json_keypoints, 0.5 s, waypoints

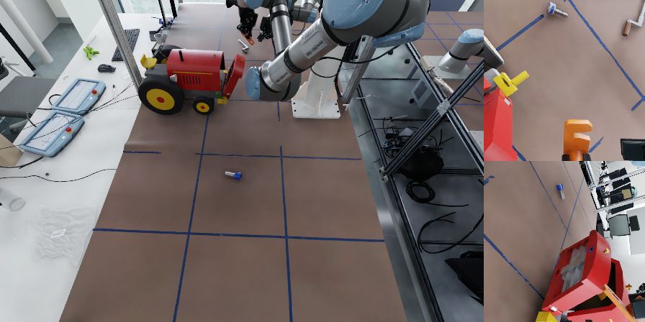R 321 -201 270, 56 73 -40, 40 19 90, 15. L 385 -139 321, -9 -17 -98, -65 -74 19, 15. Camera 375 1114 1009, 2 -56 -83, -100 -3 0
{"right": {"points": [254.6, -287.9, 318.5, 314.5, -204.3, 254.3, 328.5, -197.5, 285.9]}, "left": {"points": [396.4, -118.2, 438.6, 373.7, -151.6, 324.2, 396.5, -125.7, 317.5]}}

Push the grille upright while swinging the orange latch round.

{"right": {"points": [264.7, -239.8, 323.3, 338.0, -160.3, 268.6, 361.9, -176.8, 287.5]}, "left": {"points": [478.2, -101.9, 479.8, 469.4, -76.7, 362.4, 488.7, -70.4, 364.1]}}
